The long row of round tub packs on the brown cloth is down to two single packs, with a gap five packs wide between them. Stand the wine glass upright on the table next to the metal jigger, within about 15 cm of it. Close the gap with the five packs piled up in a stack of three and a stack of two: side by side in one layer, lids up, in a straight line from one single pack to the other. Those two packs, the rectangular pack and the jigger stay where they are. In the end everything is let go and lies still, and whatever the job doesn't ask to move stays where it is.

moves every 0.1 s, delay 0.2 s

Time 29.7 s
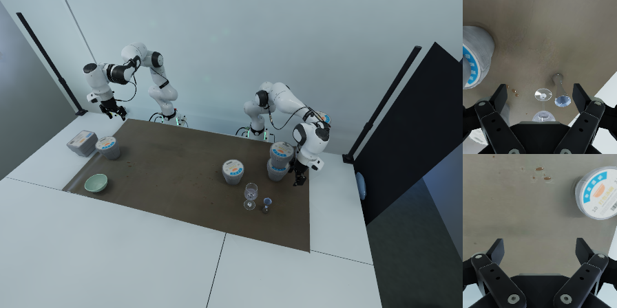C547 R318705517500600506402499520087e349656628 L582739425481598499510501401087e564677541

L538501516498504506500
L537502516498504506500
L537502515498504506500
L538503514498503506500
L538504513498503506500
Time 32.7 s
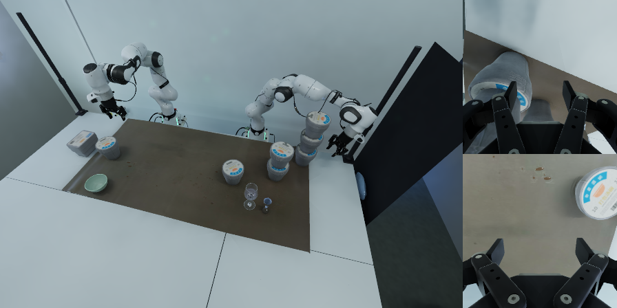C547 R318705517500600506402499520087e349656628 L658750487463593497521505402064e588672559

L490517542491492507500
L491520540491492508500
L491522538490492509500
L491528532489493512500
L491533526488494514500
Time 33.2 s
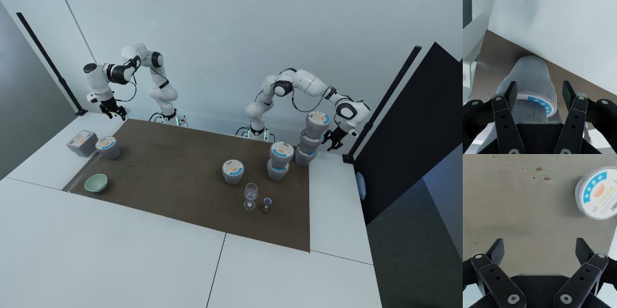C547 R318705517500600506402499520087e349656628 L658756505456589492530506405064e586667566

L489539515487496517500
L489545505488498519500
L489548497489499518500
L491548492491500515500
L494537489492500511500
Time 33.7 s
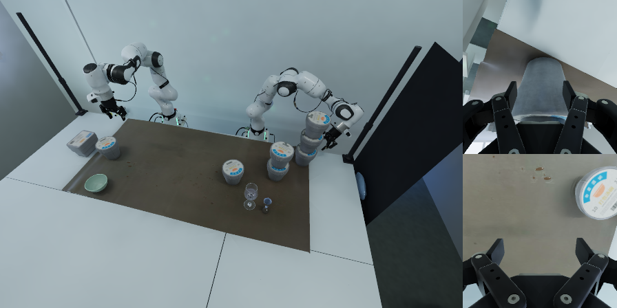C547 R318705517500600506402499520087e349656628 L654768515441578481535503406064e591669568

L496528488493500507500
L498520488494499505500
L498515489494499504500
L499513490494499503500
L500512491494499502500
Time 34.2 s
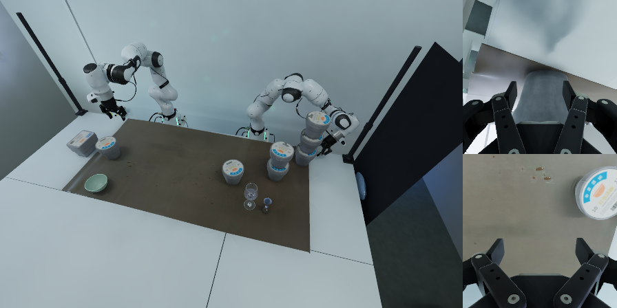C547 R318705517500600506402499520087e349656628 L649781514431570478534504406064e598676563

L500511492494499502500
L500511492495499501500
L499512492495498501500
L499512492495498501500
L500512492495498500500
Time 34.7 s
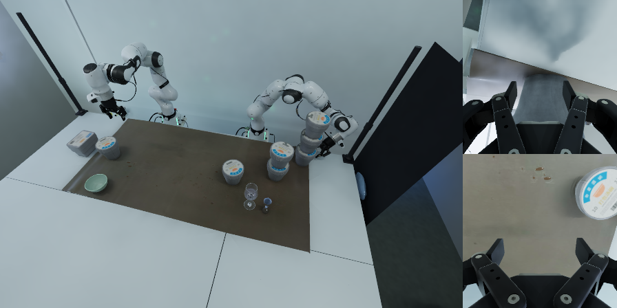C547 R318705517500600506402499520087e349656628 L648784513430568478533504406064e599677562

L501510493495498500500
L502508493495498500500
L502507493495498499500
L503506493495498499500
L503506494495497499500
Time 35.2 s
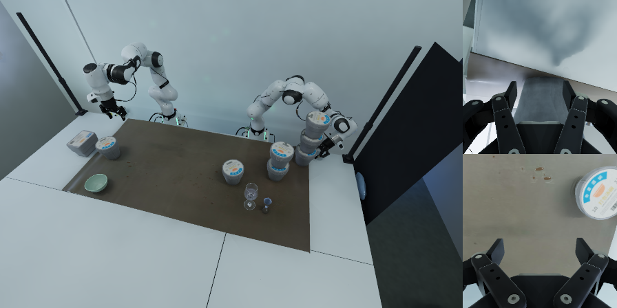C547 R318705517500600506402499520087e349656628 L647786513429567479532505406064e600678561

L503506496496498499500
L502505499497498499500
L501503500
hold
hold
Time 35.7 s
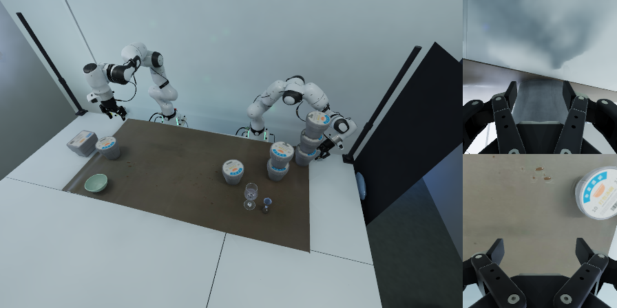C547 R318705517500600506402499520087e349656628 L648787511430566474534500406064e600679561

hold
hold
hold
hold
hold
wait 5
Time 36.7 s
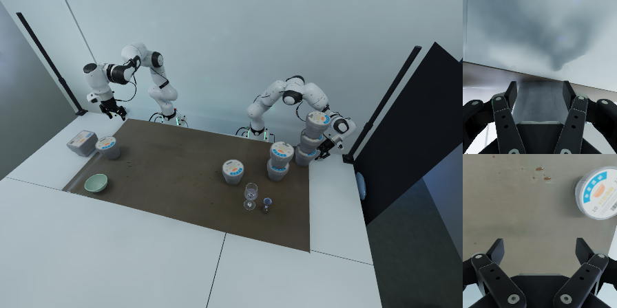C547 R318705517500600506402499520087e349656628 L648788511430566474535500406064e600679561

hold
R503500500 L494498498
R505499500500499500500 L488498496
R507499501 L483499495500500501500
R509499501500498500500 L479499494
R510498501 L480499494500500502500
R510498502500497500500 L481499495500500503500
R510498503 L483499495500500503500
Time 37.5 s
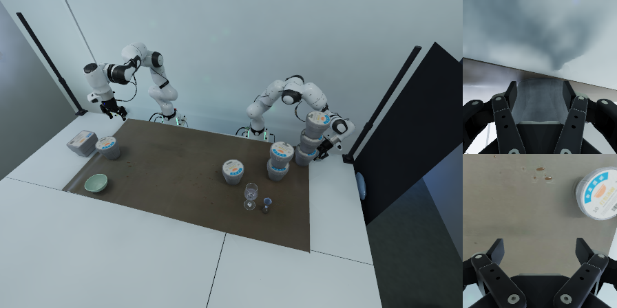C547 R319705517500600506402499519087e350656628 L644788510429566474534499406064e598677561

R509498503 L485499495499500503500
R508497504499497500500 L485499495499500504500
R508497505 L485498495499501504500
R508497505 L485498496499501505500
R508497505 L484497496498502506500
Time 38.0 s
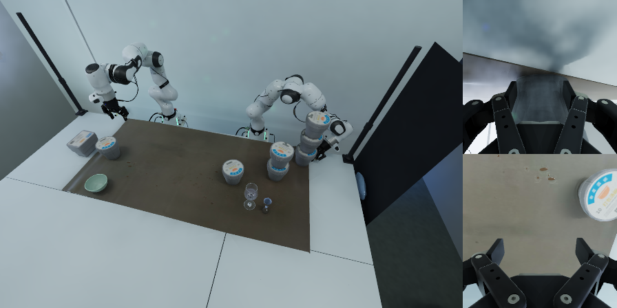C547 R321705516500600506402499518087e350655628 L639788508428564475533500406064e597677560

R508498506 L481497496498503507500
R509498506499497500500 L479497496498503507500
R509498506499497500500 L479497497498504508500
R510498507499497500500 L478498498498504508500
R510499507500497500500 L477498498498505508500
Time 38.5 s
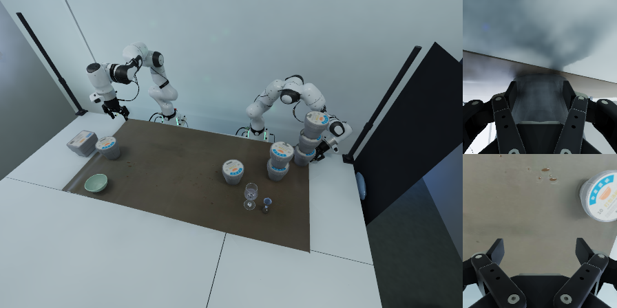C547 R323705516500600505401499517087e350655628 L636788507426562475532500405064e597677560

R510499507500497500500 L477498498498505508500
R510500508500497500500 L477499499498506507500
R510500508500496500500 L476499499498506507500
R510499509499496500500 L475499500499507507500
R511499510499496500500 L474499501499507507500
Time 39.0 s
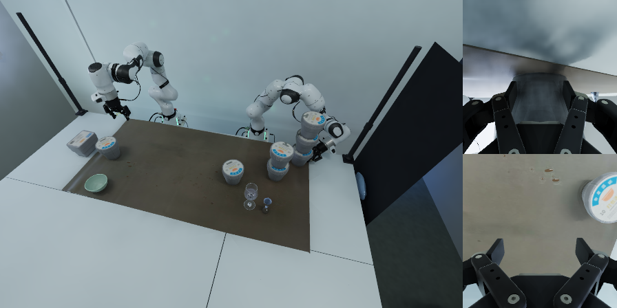C547 R325704516499600505401499515087e351655628 L631788506422558476529499404064e597677560

R512499510499496500500 L472499502500508507500
R512499509499496500500 L471499503500508506500
R513499509499496500500 L470499505500509506500
R513500508499496500500 L469498507500509505500
R513500508499496500500 L467498509501510505500
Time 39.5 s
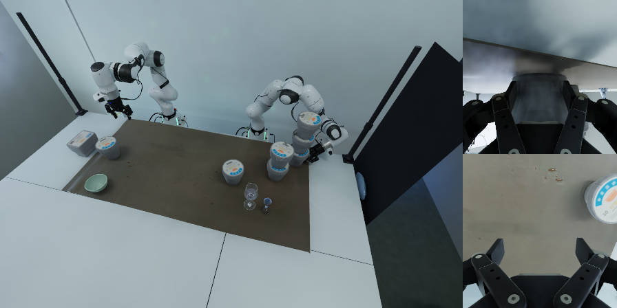C547 R328704516499600505401499512087e351655629 L624788505419555480524499403064e596677559

R514500508499496499500 L465497511501510504500
R514500508499495499500 L463496513501511504500
R515499509498495499500 L462494515501511503500
R516499509498495499500 L462494517501511503500
R517499509498495499500 L462494518501511502500
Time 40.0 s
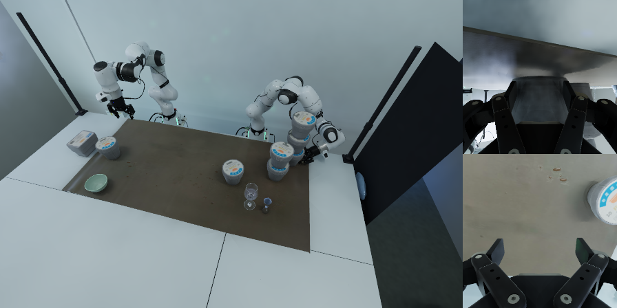C547 R331703517499600505400498509087e352655631 L615789505416551485517499401064e594676558

R518499508498495499500 L462495518501511501500
R518500508498495499500 L462496518501511500500
R520500507498494499500 L457496519501511500500
R522500508498494499500 L451497520501511500500
R518500508498495499500 L461497518502509500500
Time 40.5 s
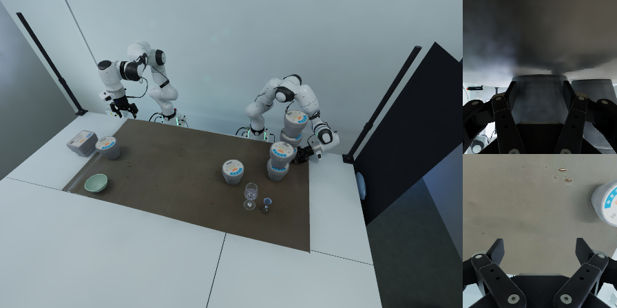C547 R336703518498600504400498504087e353654632 L604788508413550492508499400064e589673558

R519499508497495499500 L458497519502508499500
R520499508497494499500 L457496520501508499500
R518500508498495498500 L465496518501507499500
R520500509498494498500 L460496519501507499500
R521500508498494498500 L456496519501507499500
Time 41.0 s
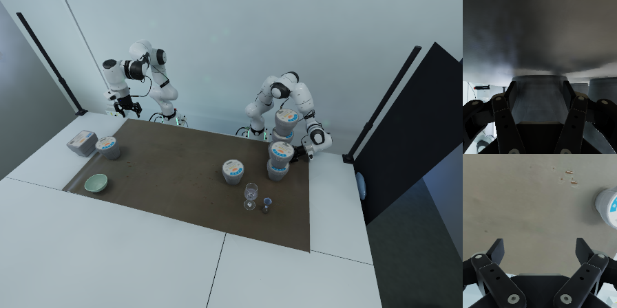C547 R342702518498600503400498499087e354654634 L590788511413549498502499400064e583669561

R518500508498495498500 L463497517501506499500
R520499508497495498500 L458496517501505499500
R522499508497494498500 L455496516501505499500
R519500508497495498500 L462496513500504499500
R520500509498494498500 L457495512
